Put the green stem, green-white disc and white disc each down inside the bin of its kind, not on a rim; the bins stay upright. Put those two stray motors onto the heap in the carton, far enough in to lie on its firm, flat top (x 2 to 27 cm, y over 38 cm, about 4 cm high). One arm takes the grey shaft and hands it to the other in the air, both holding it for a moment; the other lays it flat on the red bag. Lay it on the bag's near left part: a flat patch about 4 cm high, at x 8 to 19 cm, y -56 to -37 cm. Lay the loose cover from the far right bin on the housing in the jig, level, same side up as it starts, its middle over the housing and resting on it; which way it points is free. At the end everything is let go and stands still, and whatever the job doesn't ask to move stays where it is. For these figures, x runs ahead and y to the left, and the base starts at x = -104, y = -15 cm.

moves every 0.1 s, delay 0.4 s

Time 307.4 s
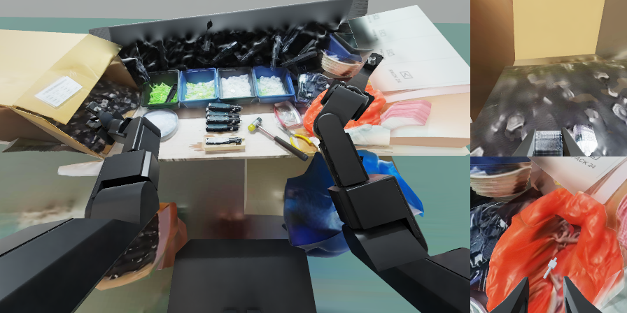C560 R581591354554550568578501437028e581597260 L375615349403504524524499597019e434592271

L494497498
L497497499
hold
hold
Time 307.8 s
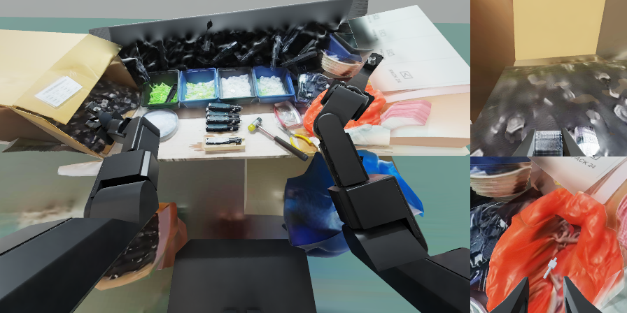C560 R581591354554550568578501437028e581597260 L374615349403504524524500597019e433592271

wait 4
L500499500500501500514
L500499500500501500514
L500500499499500501510
hold
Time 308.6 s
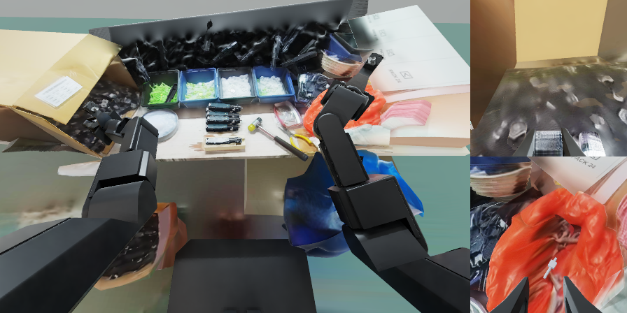C560 R581591354554550568578501437028e581597260 L373614349403503524524500597019e433592271

hold
hold
L507500498
L514499497
